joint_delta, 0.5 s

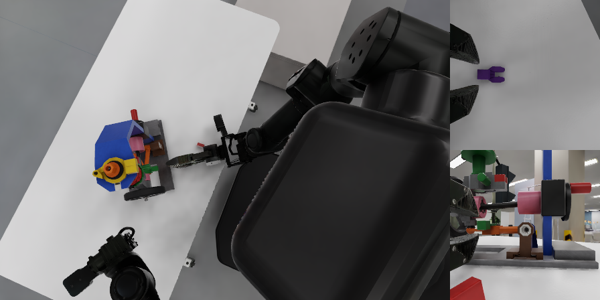R joints -10 -22 71 -57 -127 -14 53, 369 -21 60, 82 57 0, 0 1 -100, 25. L joints -13 36 -38 -94 110 -7 79, 390 278 43, 13 21 -97, 87 -49 1, 32. Camera 161 16 958, 7 -16 -98, -93 -38 0

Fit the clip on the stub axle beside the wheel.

R500500500500500500500501 L491488494547501510468501
